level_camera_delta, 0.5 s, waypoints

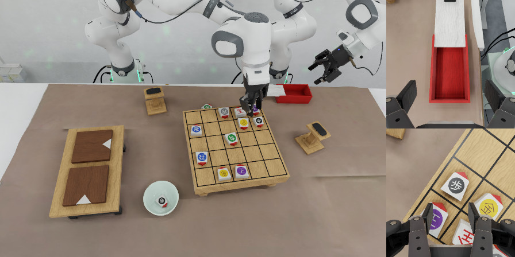R 243 713 605, 18 97 -19, -72 0 -70, 50. L 534 741 827, -56 83 0, 0 0 100, 87. Camera 873, 1 81 59, 100 -2 0

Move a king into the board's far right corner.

R478491418492529499499 L493494506500501499501
